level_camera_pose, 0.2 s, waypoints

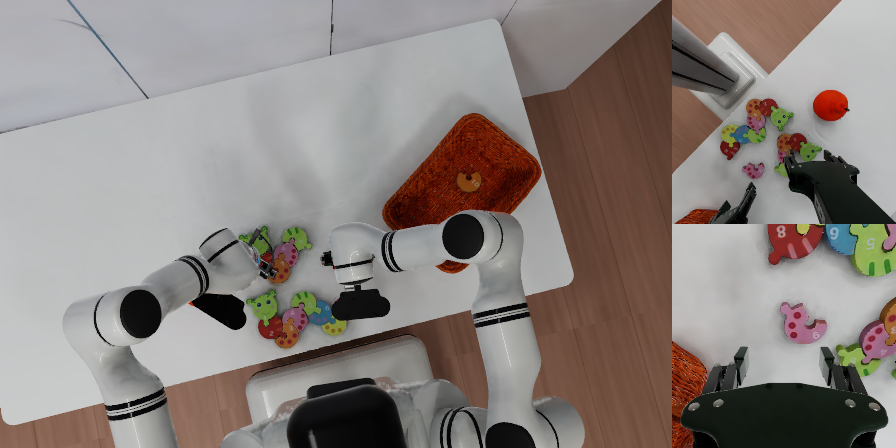R 25 1336 115, 0 100 10, -100 0 -8, 62. L -155 1313 106, 0 100 6, -84 -3 54, 63. Camera 1417, 0 99 13, 100 0 0
R506834279500600510400500492062 L461828276500600506416497554063

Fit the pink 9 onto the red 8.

R520825282500600506400501493063 L475832277501600509408497540063
